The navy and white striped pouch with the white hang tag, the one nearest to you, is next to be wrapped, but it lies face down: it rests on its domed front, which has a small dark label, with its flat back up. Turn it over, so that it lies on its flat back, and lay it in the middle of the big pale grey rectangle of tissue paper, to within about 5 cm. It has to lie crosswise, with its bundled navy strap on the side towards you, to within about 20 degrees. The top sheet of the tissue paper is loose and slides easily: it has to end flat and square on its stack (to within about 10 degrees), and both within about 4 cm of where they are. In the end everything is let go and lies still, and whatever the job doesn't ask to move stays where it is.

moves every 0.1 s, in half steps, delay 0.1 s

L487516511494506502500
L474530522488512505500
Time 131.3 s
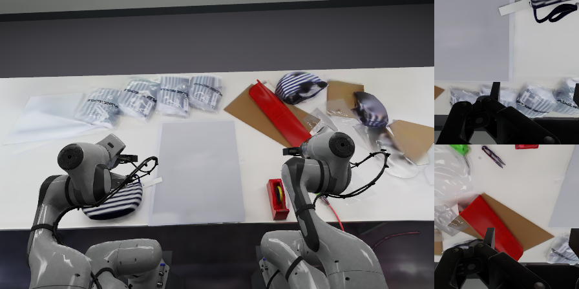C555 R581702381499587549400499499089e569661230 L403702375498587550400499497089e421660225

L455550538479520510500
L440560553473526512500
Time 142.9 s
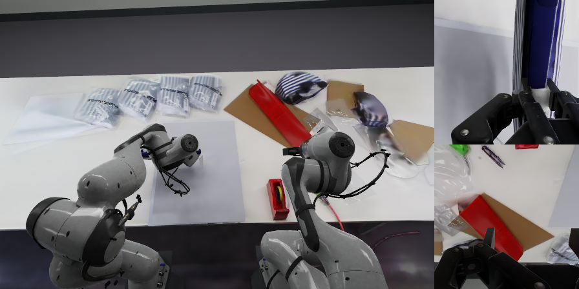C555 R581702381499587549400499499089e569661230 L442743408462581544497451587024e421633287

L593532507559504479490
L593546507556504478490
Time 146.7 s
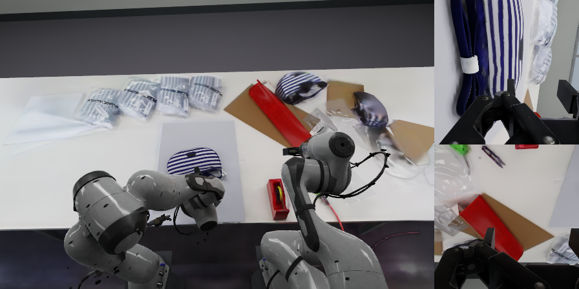C555 R581702381499587549400499499089e569661230 L471763393479540589492409540057e434635300

L491520467488494495500
L493520466490496495500
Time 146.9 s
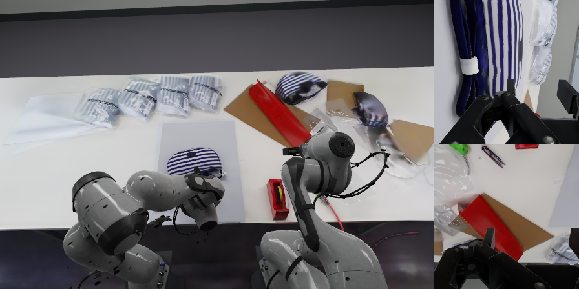C555 R581702381499587549400499499089e569661230 L470763393478541589492409540057e434635299

L494520468489496493500
L494514472492498495500
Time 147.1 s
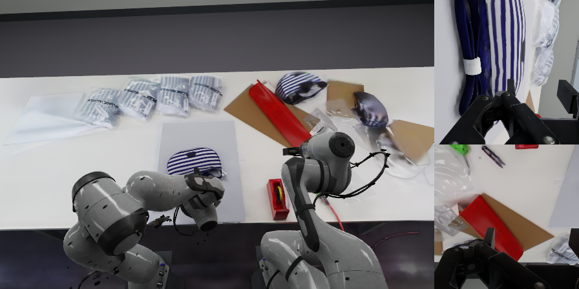C555 R581702381499587549400499499089e569661230 L470764392478542588491409541057e434635299

L495508482496498496500
L497502492
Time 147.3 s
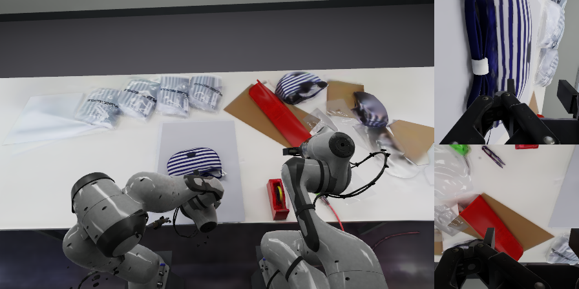C555 R581702381499587549400499499089e569661230 L470765390478545587490411544057e433635298

hold
hold
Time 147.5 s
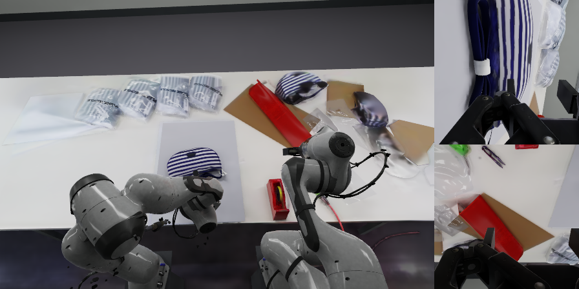C555 R581702381499587549400499499089e569661230 L470765389478545586489411544057e433635297

hold
hold
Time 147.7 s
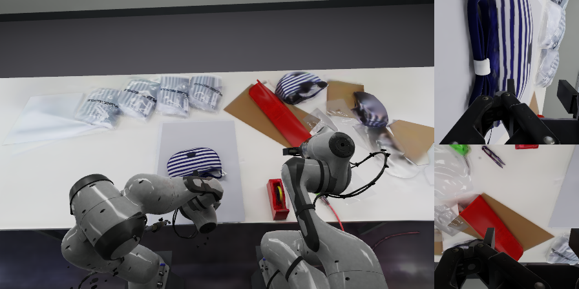C555 R581702381499587549400499499089e569661230 L470765389478545586489411544057e433635297

hold
hold
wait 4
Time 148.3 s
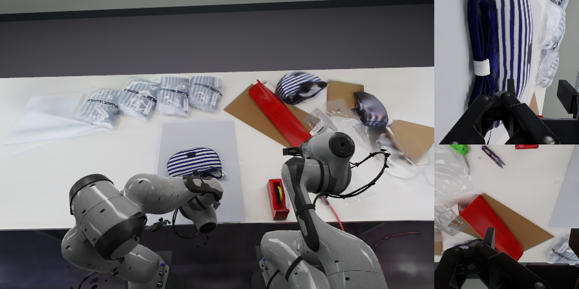C555 R581702381499587549400499499089e569661230 L469765389478545586489411544057e433635297

hold
hold
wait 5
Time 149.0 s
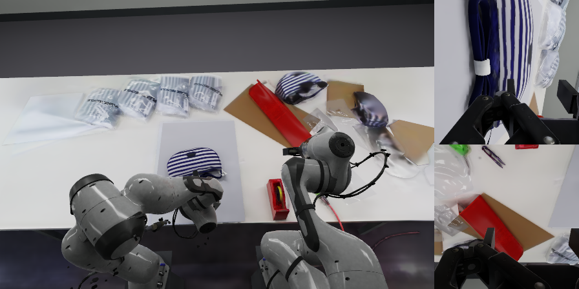C555 R581702381499587549400499499089e569661230 L469765389477545586489411544057e433635297

hold
hold
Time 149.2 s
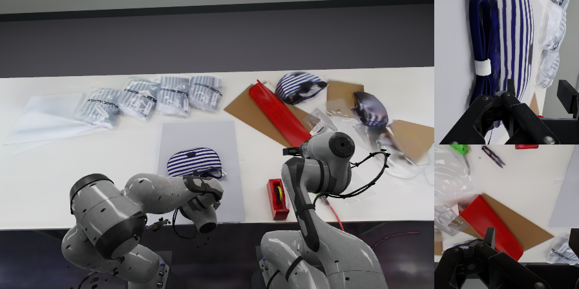C555 R581702381499587549400499499089e569661230 L470766389477545586489411544057e433635297

hold
hold
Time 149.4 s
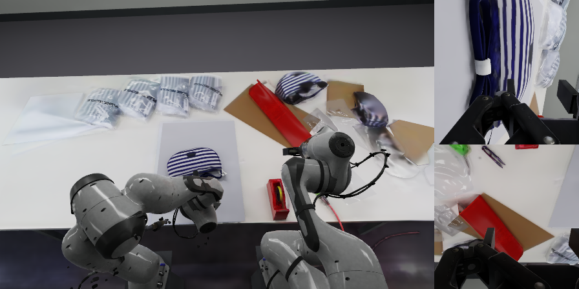C555 R581702381499587549400499499089e569661230 L470766389478545586489411544057e433635297

hold
hold
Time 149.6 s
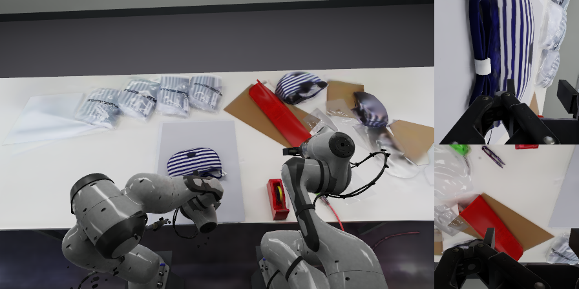C555 R581702381499587549400499499089e569661230 L470766389478545586488411544057e433635297

hold
hold
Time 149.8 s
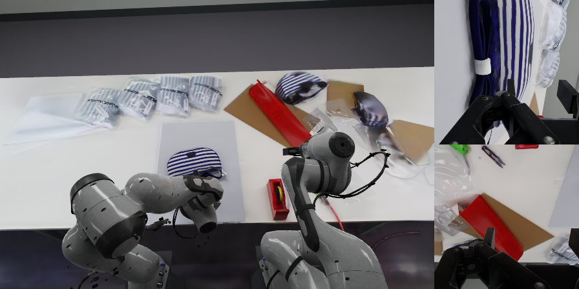C555 R581702381499587549400499499089e569661230 L470766389478545586488411544057e433635297

done
